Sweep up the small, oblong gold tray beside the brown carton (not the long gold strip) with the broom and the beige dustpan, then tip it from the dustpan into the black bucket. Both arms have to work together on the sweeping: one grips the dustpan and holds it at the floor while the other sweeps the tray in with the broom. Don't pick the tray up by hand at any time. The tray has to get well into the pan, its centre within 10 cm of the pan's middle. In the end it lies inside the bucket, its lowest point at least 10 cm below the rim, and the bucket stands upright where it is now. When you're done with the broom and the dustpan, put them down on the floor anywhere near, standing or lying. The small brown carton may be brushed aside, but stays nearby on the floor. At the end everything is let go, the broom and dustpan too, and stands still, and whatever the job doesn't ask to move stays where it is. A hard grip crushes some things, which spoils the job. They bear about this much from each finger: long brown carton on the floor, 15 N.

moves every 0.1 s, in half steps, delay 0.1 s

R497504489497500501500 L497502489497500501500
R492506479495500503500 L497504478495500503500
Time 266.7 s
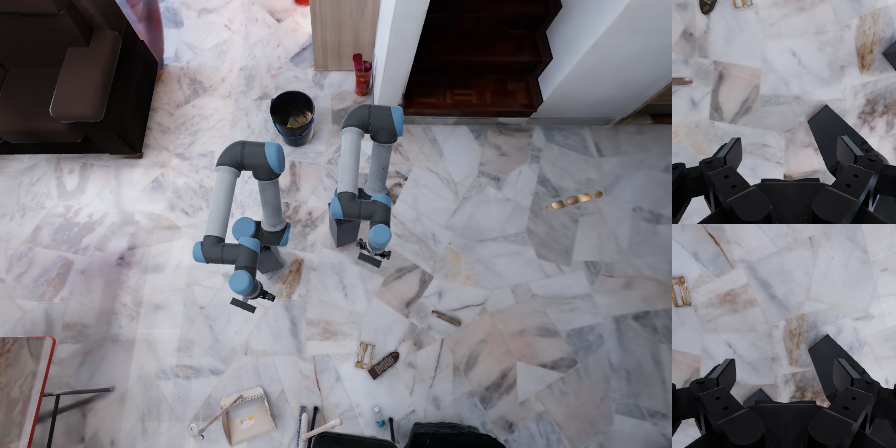C571 R424853294501600500407501536085 L538857338500600504408498540085

R482514452487502507500 L493510449489502507500
R472522428480502510500 L489514423484502510500
R459534392472504516500 L484522386476504516500
R449544364462506520500 L480526353469506519500
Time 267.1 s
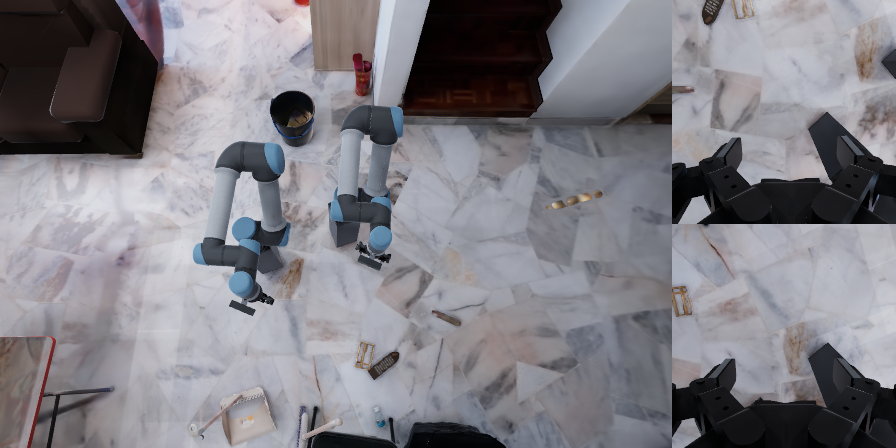C571 R422854288498600493407501537085 L537857331497600499409497540085

R436554331454506525500 L473532319461506525500
R427562307447508529500 L471538294455508528500
R421566292444508532500 L468540276452508531500
R418568283441508534500 L467542267450508530500
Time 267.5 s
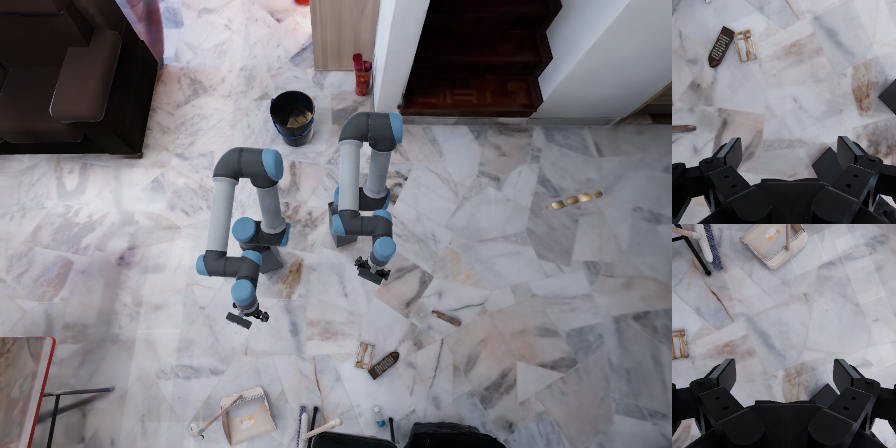C571 R414860266488596474408499539085 L534861309486598483410495543085

R417568280439508533500 L467542261448510532500
R417570280439508533500 L466542258448510532500
R417570280439508533500 L466542258448510532500
R415570280439508533500 L466542258448510532500
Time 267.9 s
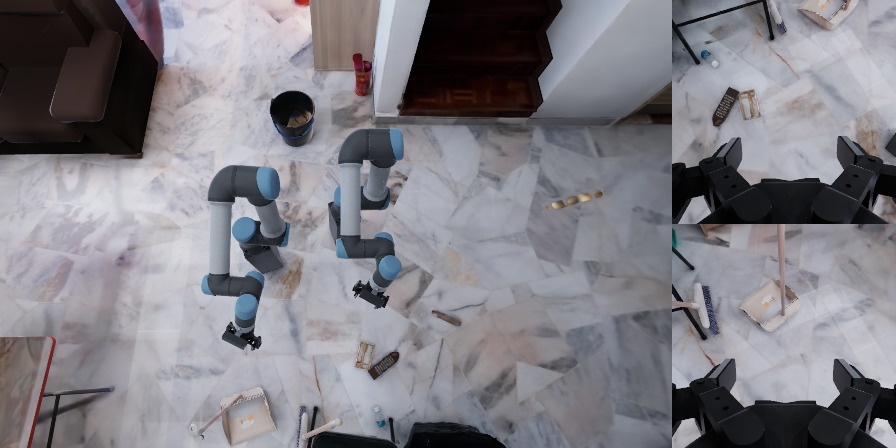C571 R404868239474583451410497542085 L529866279473589463413493548085

R413574284442508530500 L467542259448508532500
R410578287447508529500 L467542261447508534500
R412580300454508525500 L467542261447508534500
R414582313462506521500 L467544261447508534500
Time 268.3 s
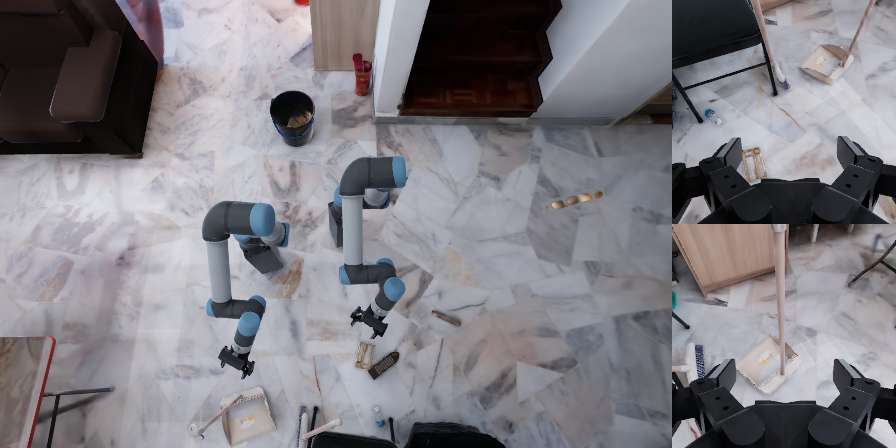C571 R394876212463565434411496546085 L525870250460574446415493553085

R422578341472506516500 L466544263448510532500
R432574365479504512500 L466546263448510532500
R444562398487502508500 L461548267450508530500
R457552425492502504500 L453552271455508530500
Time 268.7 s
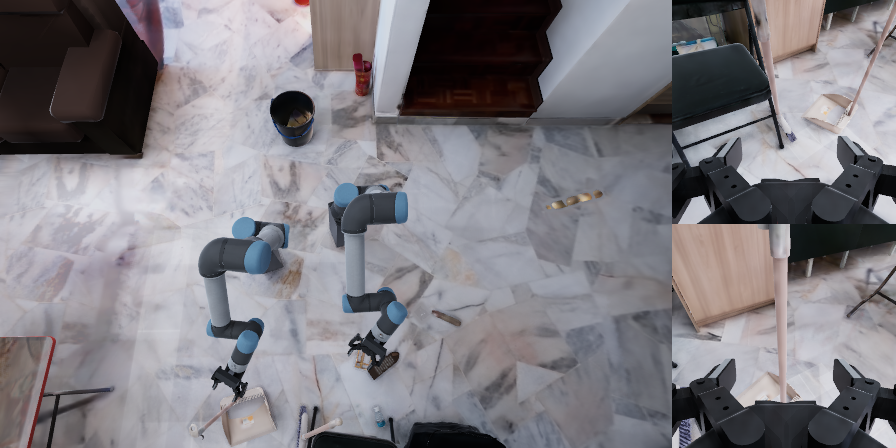C571 R385884193457554427413496548085 L521874220449554433418494557085

R471536453 L446554288461506525500
R481524473 L439556302468506521500
R490516486 L435552335476504516500
R494510494 L435550360484504512500
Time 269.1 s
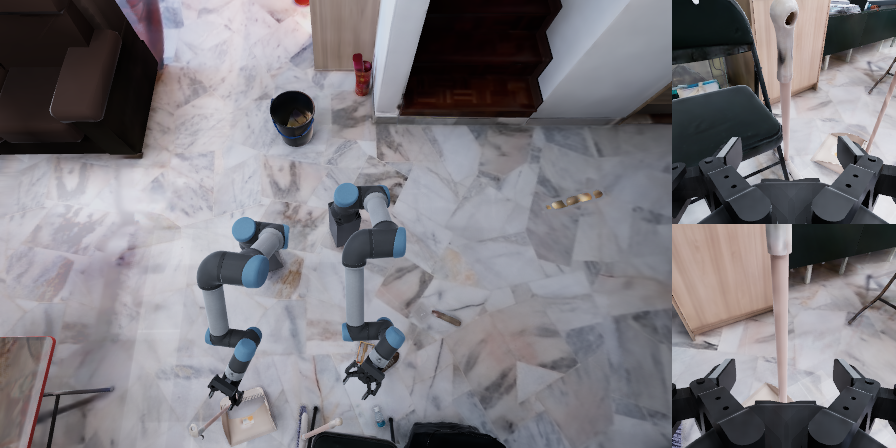C571 R382888187457552427413496549085 L514879195443537427420495560085

R497508497 L445542396489502507500
R496506499 L453536424494502505500
R498504499 L467526452
L479520472
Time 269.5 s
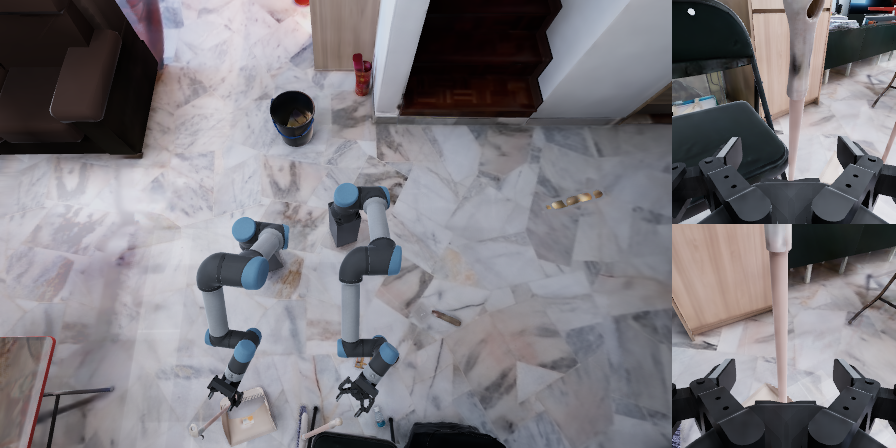C571 R381889187457552427413496549085 L508883182441532426421496561085

L488516486
L494512494
L497512497
L496510499
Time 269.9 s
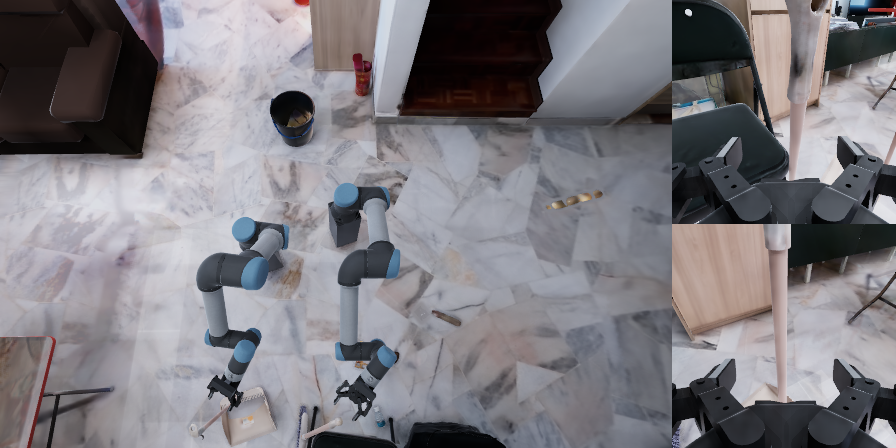C571 R381889187457552427413496549085 L507884181441532426421496561085

L498510499
L498508499
L500504500
hold
